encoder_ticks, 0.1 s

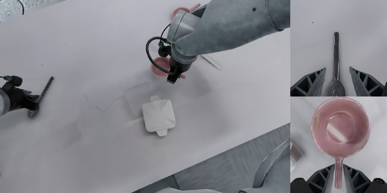R joints 25 -52 -65 -104 112 39 -5, 361 -224 87, 0 0 -100, 65 -76 0, 12. L joints 163 61 -97 -80 -112 -3 -19, 484 250 57, 31 -31 -90, -69 -72 0, 37. Camera 127 -11 821, 26 -11 -96, -39 -92 0
2328,1453,1306,868,3328,2492,1988,12,3905,2748,943,1140,774,2013,1835,37

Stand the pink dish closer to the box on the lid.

2348,1464,1302,802,3339,2485,1952,0,3905,2748,943,1140,774,2013,1835,38
